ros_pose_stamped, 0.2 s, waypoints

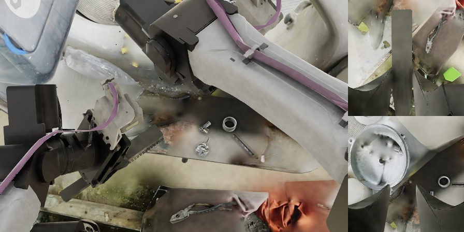R 339 41 150, 63 -33 -70, -65 -71 -26, 37. L 182 185 70, 49 -50 -71, -70 -71 2, 27. Camera -11 20 685, 41 12 -90, 16 -99 -6
right_pose: {position: {x: 0.3387, y: 0.0409, z: 0.1501}, orientation: {x: 0.840, y: -0.380, z: 0.387, w: 0.021}}
right_gripper: {position: 0.0366}
left_pose: {position: {x: 0.1816, y: 0.1848, z: 0.0700}, orientation: {x: 0.858, y: -0.345, z: 0.349, w: 0.153}}
left_gripper: {position: 0.0273}

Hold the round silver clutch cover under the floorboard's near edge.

right_pose: {position: {x: 0.3511, y: 0.0335, z: 0.1401}, orientation: {x: 0.831, y: -0.391, z: 0.392, w: 0.062}}
right_gripper: {position: 0.0363}
left_pose: {position: {x: 0.1856, y: 0.1855, z: 0.0693}, orientation: {x: 0.853, y: -0.358, z: 0.352, w: 0.145}}
left_gripper: {position: 0.0000}
